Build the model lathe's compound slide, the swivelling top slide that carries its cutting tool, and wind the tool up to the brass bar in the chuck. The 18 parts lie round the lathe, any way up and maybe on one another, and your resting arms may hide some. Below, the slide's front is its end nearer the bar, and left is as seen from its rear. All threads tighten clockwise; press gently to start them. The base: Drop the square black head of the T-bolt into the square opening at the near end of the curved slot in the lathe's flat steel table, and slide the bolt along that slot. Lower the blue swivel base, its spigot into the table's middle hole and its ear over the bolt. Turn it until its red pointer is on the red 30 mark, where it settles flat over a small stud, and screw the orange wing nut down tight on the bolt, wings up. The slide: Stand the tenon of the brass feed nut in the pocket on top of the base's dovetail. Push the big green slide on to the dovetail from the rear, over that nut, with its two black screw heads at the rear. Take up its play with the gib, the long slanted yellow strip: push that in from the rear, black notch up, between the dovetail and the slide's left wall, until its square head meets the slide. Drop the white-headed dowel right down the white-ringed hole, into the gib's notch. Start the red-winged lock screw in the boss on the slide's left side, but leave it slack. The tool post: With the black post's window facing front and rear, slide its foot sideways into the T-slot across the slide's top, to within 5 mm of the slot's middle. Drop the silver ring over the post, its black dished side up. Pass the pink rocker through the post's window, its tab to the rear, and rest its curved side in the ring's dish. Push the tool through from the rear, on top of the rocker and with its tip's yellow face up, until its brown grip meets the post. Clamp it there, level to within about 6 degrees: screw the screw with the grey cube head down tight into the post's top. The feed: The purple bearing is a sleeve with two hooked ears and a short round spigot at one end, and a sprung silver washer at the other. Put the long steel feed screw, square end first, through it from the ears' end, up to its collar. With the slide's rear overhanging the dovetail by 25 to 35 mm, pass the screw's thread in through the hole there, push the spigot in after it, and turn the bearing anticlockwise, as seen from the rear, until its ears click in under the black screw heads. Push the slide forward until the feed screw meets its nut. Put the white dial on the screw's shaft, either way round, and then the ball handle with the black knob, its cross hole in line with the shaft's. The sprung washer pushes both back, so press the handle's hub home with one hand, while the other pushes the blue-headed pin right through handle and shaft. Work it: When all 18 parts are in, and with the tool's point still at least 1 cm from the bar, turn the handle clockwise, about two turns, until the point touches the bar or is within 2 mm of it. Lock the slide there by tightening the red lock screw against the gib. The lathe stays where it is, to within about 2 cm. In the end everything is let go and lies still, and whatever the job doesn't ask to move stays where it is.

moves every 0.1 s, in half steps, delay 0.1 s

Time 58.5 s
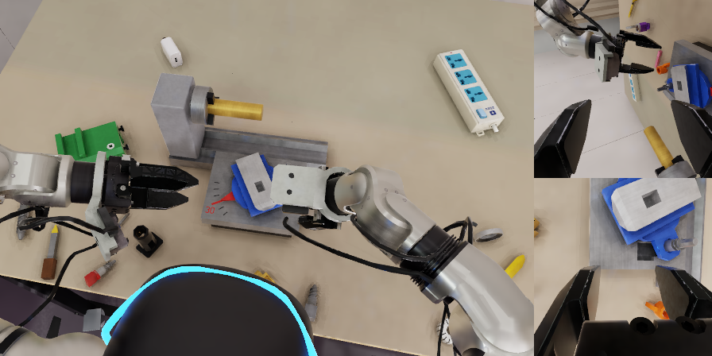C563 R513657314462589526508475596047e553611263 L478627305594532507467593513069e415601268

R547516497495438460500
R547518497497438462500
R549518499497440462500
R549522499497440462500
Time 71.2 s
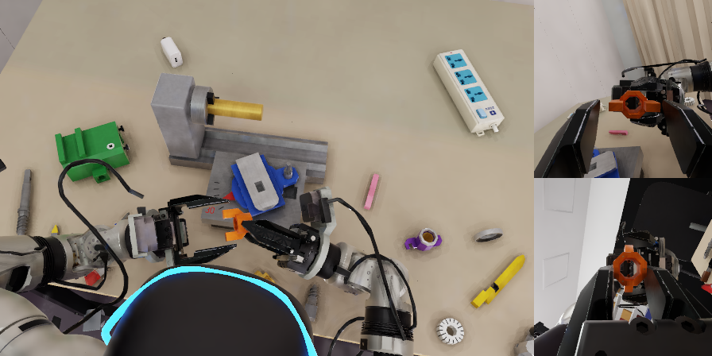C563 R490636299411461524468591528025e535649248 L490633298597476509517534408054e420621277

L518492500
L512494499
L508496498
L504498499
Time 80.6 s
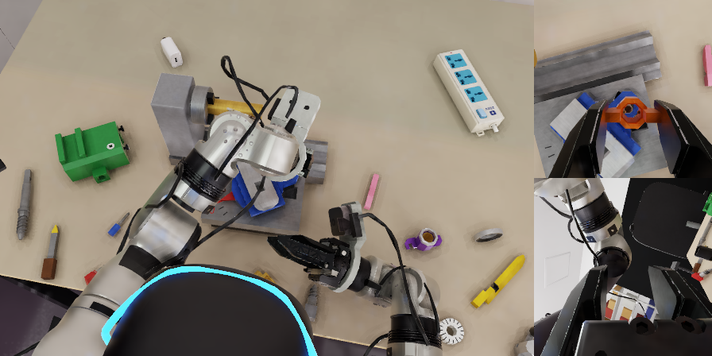C563 R501641296411461524468591527035e543647246 L510652333519587546591502459040e469624292

L495512503
L492514502
L496514499
L498516500
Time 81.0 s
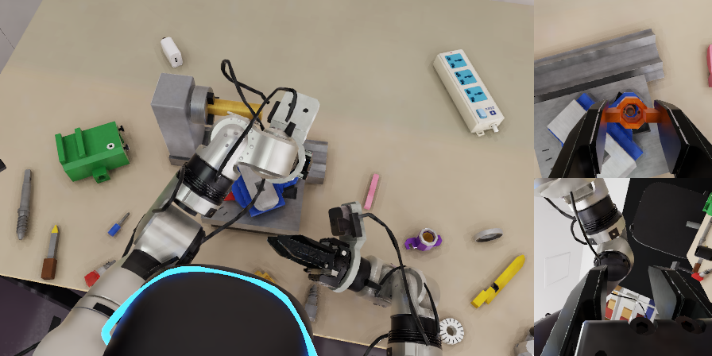C563 R501641296411461524468591527035e543647246 L510654334519586546591502459040e470626291

L500518500
L498518500
L498514499
L498508499
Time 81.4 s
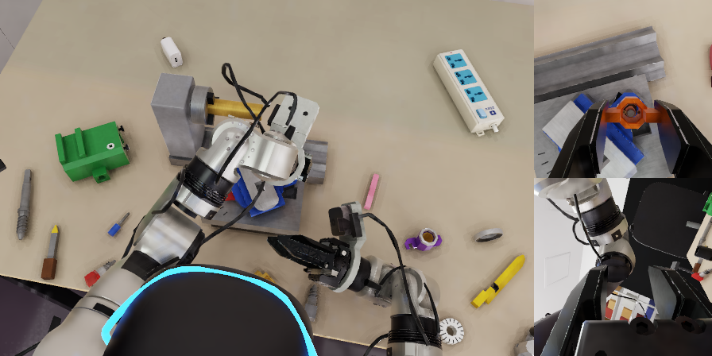C563 R501641296411461524468591527035e543647246 L510655334519586547591502459040e470626291

L498508499
L498508499
L498508499
L498506499
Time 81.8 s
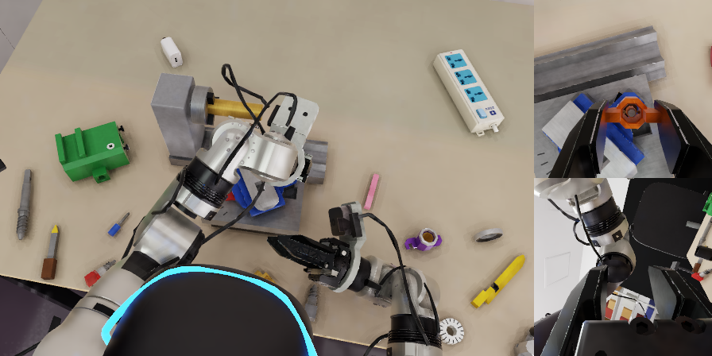C563 R501641296411461524468591527035e543647246 L510656334519587546591502459040e470627290

hold
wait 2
L500506500500500502490
L500510500
L500512502503500503490
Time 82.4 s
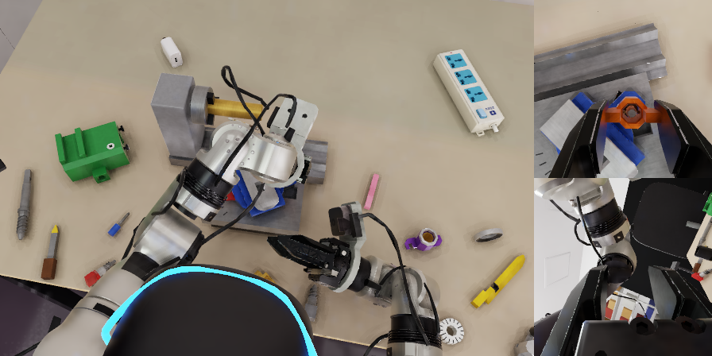C563 R501641296411461524468591527035e543647246 L510657334519587546591502459040e469627290

L500514502
L502508501502520501490
L502504500502540501490
L501502498501556504490
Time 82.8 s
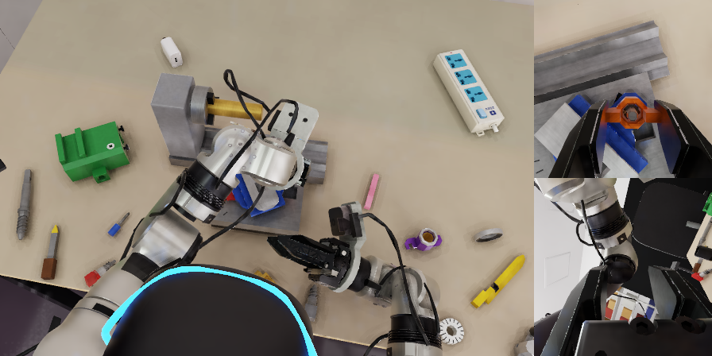C563 R501641296411461524468591527035e543647246 L510659334523586545587503451040e468626291

L503502495501560504490
L503502495501562504490
L501502496501564504490
L501504496503564505490
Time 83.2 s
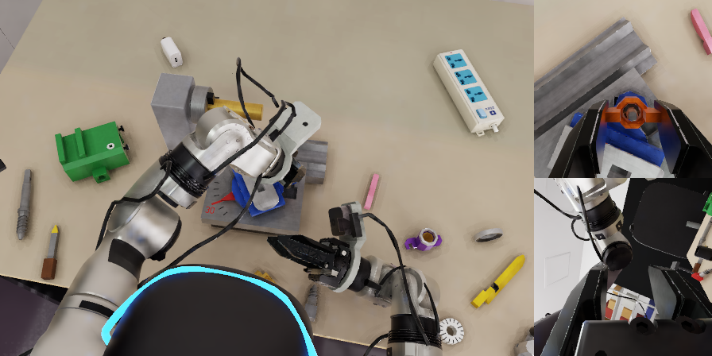C563 R501641296411461524468591527035e543647246 L511659333536586535567503426040e463621294

L501504498503562505490
L501504498503556503490
L500502500500548502490
L499500502500528500490
